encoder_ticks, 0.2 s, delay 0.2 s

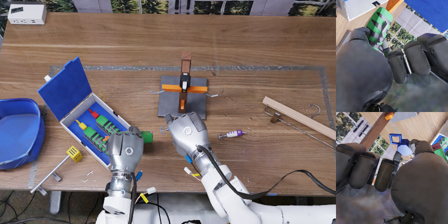R joints -27 -49 -79 -147 -91 -51 42, 431 28 220, 50 1 -87, -86 -14 -49, 21, tips -70 -146 225, -69 -177 227, -35 -148 128, -15 -150 123, 1 -156 118. L joints 37 66 86 -141 120 70 -46, 417 163 172, 56 30 -78, 81 1 59, 27, tips -57 152 220, -57 188 220, -27 155 120, -5 155 118, 13 161 109. Camera 53 51 1195, 40 -1 -92, -1 -100 0
1744,1491,1147,374,1012,1470,2531,21,-70,-146,225,-69,-177,227,-35,-148,128,-15,-150,123,1,-156,118,2472,2803,3029,439,3413,2850,1529,27,-57,152,220,-57,188,220,-27,155,120,-5,155,118,13,161,109

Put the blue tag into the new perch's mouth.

1710,1537,1136,425,944,1427,2510,0,-70,-146,225,-69,-177,227,-35,-148,128,-15,-150,123,1,-156,118,2472,2803,3029,439,3413,2850,1529,0,-57,152,220,-57,188,220,-27,155,120,-5,155,118,13,161,109
